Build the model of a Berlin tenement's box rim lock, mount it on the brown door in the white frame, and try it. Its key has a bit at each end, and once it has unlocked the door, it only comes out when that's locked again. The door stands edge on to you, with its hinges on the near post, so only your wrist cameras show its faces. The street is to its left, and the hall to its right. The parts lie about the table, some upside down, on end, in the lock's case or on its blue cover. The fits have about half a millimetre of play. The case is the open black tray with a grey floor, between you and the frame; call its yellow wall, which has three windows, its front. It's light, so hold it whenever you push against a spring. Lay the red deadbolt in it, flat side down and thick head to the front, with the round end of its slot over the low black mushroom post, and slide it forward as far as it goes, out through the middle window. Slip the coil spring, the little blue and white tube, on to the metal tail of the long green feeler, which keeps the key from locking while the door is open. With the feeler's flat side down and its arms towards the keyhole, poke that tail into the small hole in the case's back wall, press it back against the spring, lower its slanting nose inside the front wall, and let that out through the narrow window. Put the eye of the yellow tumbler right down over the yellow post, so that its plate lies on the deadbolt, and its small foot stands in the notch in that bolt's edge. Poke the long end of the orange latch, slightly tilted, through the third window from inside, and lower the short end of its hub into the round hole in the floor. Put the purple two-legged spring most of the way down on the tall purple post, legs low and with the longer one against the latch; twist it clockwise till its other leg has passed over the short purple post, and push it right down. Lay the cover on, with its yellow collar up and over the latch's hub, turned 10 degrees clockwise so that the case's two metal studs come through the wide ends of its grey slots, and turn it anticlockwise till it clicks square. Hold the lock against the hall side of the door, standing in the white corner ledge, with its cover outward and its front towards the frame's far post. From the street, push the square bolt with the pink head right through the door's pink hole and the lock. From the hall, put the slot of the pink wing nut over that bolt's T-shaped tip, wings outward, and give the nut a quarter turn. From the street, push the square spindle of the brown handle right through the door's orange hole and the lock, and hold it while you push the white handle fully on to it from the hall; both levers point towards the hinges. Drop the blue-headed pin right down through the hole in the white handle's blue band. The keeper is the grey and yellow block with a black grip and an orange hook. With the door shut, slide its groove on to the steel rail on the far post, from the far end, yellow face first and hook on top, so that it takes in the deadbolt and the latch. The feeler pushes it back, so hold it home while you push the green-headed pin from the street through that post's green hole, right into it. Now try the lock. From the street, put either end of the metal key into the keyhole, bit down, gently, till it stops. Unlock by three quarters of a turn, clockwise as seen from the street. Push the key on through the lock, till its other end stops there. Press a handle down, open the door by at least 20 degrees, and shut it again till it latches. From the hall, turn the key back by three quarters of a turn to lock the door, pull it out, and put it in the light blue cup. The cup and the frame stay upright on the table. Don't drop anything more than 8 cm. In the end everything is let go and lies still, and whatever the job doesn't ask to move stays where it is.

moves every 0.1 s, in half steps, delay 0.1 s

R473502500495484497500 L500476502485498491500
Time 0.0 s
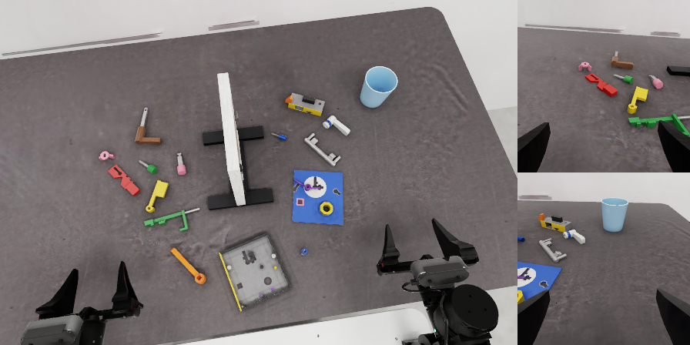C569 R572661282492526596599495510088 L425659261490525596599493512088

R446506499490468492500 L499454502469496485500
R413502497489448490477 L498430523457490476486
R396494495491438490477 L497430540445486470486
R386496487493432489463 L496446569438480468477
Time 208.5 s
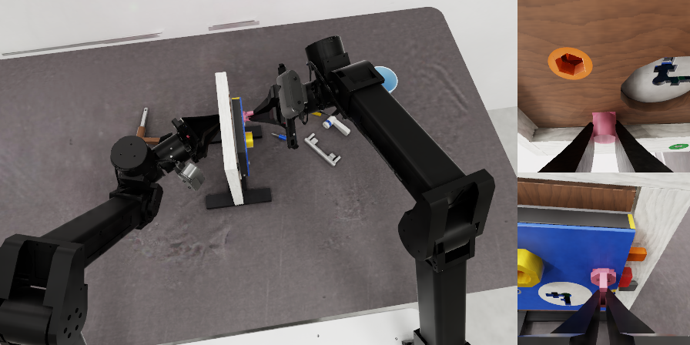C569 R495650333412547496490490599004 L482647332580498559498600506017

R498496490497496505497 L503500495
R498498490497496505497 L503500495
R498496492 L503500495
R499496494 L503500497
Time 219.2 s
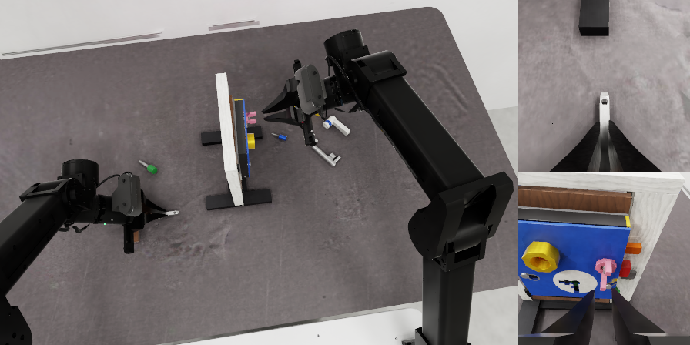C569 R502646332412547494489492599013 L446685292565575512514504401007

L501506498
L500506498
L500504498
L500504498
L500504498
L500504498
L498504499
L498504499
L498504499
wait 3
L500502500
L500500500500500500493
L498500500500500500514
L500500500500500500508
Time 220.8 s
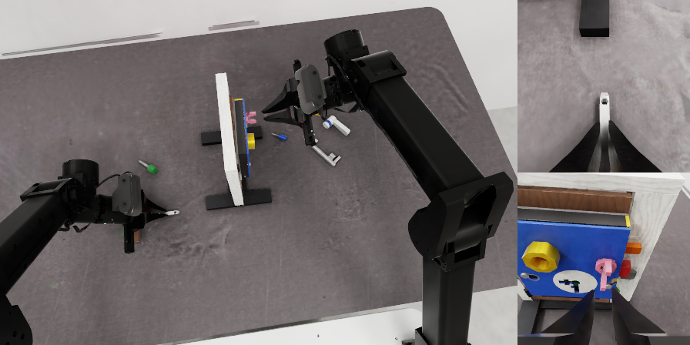C569 R502646332412547494489492599013 L446685293566574512514504401007

L500498500500500500505
L503492503
L503490503
L503492503
L505492503
L485472499
L466452494
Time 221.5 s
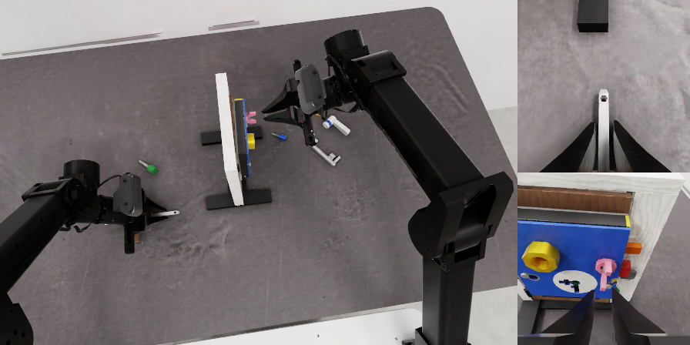C569 R502646332412547494489492599013 L446685292565575512514503401016

L469454489492500533509
L482468486483502566509
L487472489484498578506
L477472491489492573500
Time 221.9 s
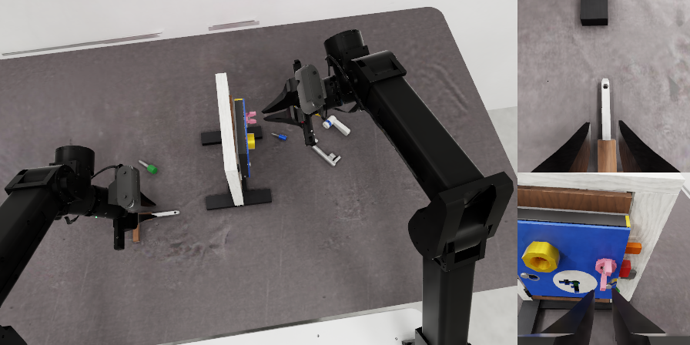C569 R502646332412547494489492599013 L442677292546589508511503401024

L480502495495492547500
L491530498498494523500
L492530500500496508500
L495514505
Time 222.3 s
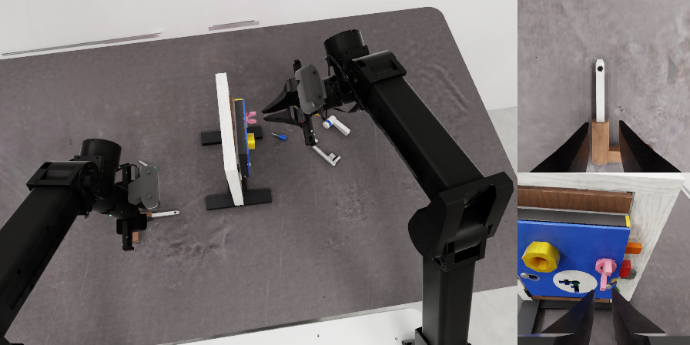C569 R502646332412547494489492599013 L441677290521598505513502401024

L495504505
L495502503
L497502503
L497502503
L497502503
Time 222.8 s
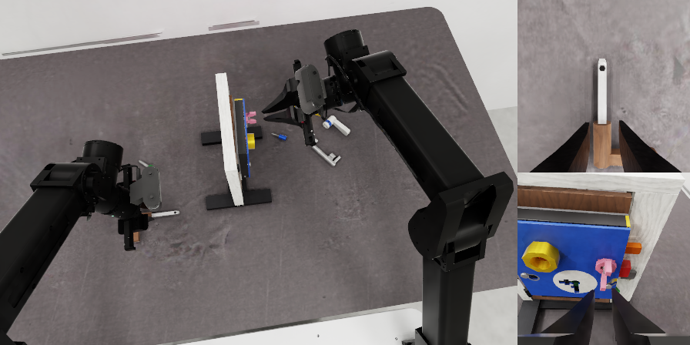C569 R502646332412547494489492599013 L440678291520598506514503401024

hold
hold
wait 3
L502520501502500501500
L507540504507500502500
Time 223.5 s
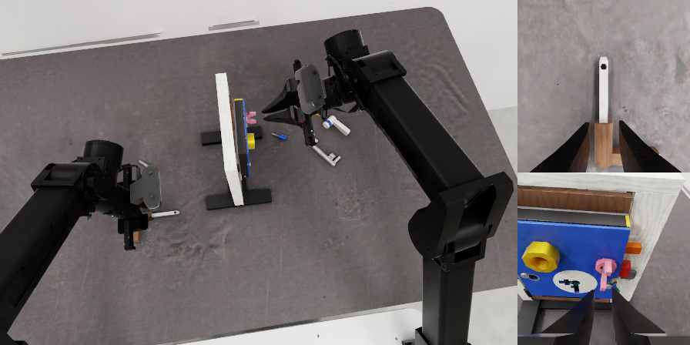C569 R502646332412547494489492599013 L440679291520598507514504401024

L509540504507500502500
L508528508
L506516507
L502512501
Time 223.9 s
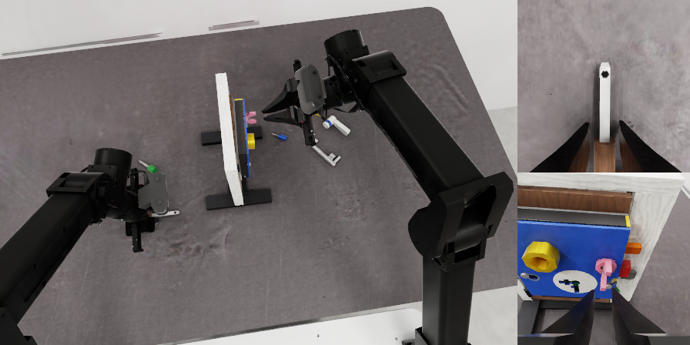C569 R502646332412547494489492599013 L441685292519598510514507401024

L502506500
hold
L502500500498500500475
L502500500500500500475
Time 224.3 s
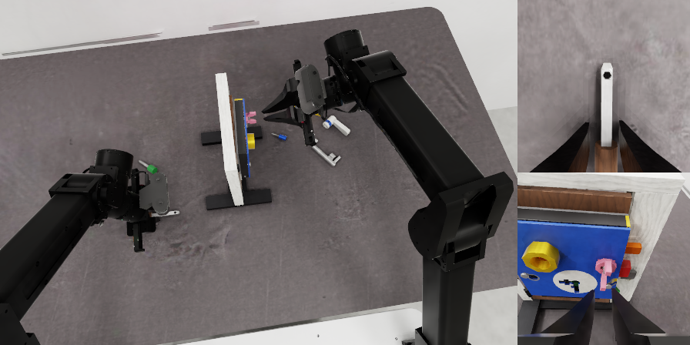C569 R502646332412547494489492599013 L441686292519598510514507401018

L501500498500500500488
L501500498500500500493
L501500498498500500493
L501500498498500500493
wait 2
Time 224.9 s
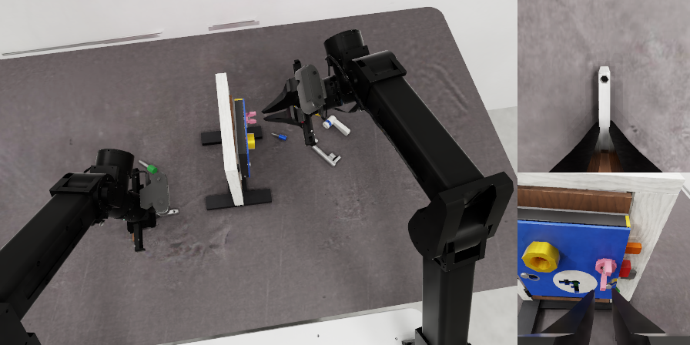C569 R502646332412547494489492599013 L441686292518598510514507401008

hold
hold
hold
L500478500
